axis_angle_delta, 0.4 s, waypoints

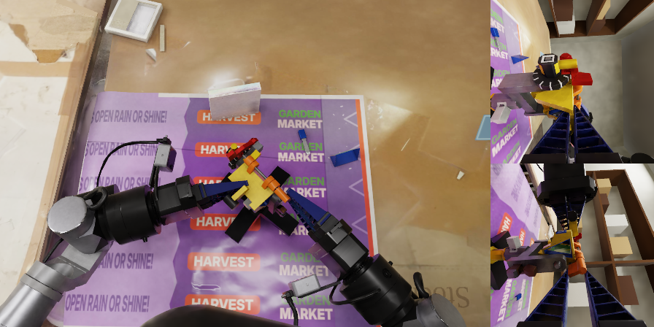R 345 -40 207, 54 84 1, 0 -1 100, 26. L 352 44 200, 51 -86 7, -6 4 100, 8. Camera 153 -4 862, 34 7 -94, 21 -98 0

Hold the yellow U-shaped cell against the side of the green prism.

right position: 0.0 0.1 0.1; rotation: 0.82 -0.53 0.21 0.2; gripper: 4.0
left position: 0.0 0.0 0.0; rotation: -0.16 0.00 0.99 0.4; gripper: 2.0
